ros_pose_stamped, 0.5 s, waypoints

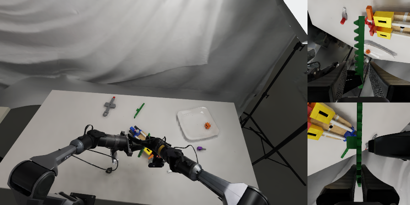R 295 0 194, 62 53 -57, -21 82 53, 7. L 270 44 176, 19 -85 -50, 81 42 -40, 36. Camera -70 -37 919, 64 3 -77, 9 -100 3
right_pose: {position: {x: 0.2948, y: -0.0001, z: 0.1936}, orientation: {x: -0.001, y: 0.887, z: 0.300, w: 0.352}}
right_gripper: {position: 0.0073}
left_pose: {position: {x: 0.2695, y: 0.0438, z: 0.1757}, orientation: {x: 0.363, y: 0.785, z: -0.398, w: 0.307}}
left_gripper: {position: 0.0364}

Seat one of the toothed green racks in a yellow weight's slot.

right_pose: {position: {x: 0.2948, y: -0.0002, z: 0.1935}, orientation: {x: -0.002, y: 0.886, z: 0.300, w: 0.353}}
right_gripper: {position: 0.0000}
left_pose: {position: {x: 0.2727, y: 0.0302, z: 0.1615}, orientation: {x: 0.363, y: 0.788, z: -0.391, w: 0.307}}
left_gripper: {position: 0.0355}
